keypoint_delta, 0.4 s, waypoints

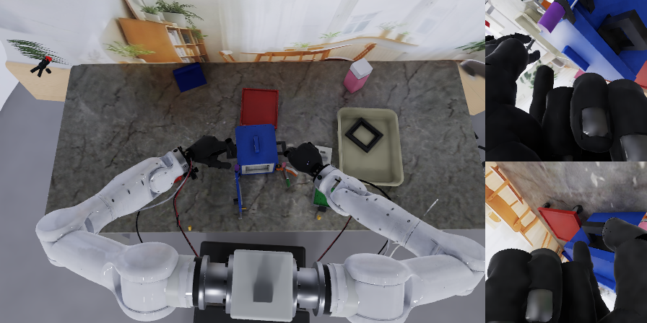R 182 1140 430, -19 93 32, 47 38 -80, 24, tips -9 -126 211, -1 -153 199, -25 -123 111, 3 -113 108, 6 -116 93. L -40 1096 399, 88 23 -42, 43 -1 90, 20, tips 19 140 195, 29 164 185, -4 137 98, 19 125 96, 23 129 78. Camera 1277, 0 94 34, 100 0 0

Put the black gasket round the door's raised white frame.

R588525537504499506469498486t500499500i500501500 L500500500502500504498500496t501500500i500499500m500500500l500500500
